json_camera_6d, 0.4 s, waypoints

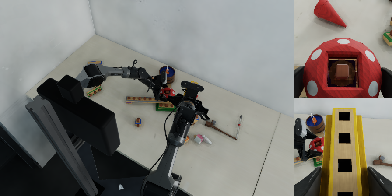R 172 10 1006, 21 -20 96, 93 35 -13, 52. L 107 -27 1383, 69 46 57, -5 81 -59, 86. Camera 1176, -1 -61 -79
{"right": {"position": [0.172, 0.010, 1.006], "rotation": [0.306, -0.916, -0.260, 0.929, 0.347, -0.129], "gripper": 0.052}, "left": {"position": [0.107, -0.027, 1.383], "rotation": [0.726, -0.374, -0.577, -0.052, 0.807, -0.588], "gripper": 0.086}}

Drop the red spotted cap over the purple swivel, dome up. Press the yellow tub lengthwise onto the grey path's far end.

{"right": {"position": [0.171, 0.010, 1.006], "rotation": [0.305, -0.916, -0.260, 0.929, 0.346, -0.128], "gripper": 0.011}, "left": {"position": [0.106, -0.024, 1.386], "rotation": [0.733, -0.370, -0.571, -0.053, 0.805, -0.590], "gripper": 0.045}}
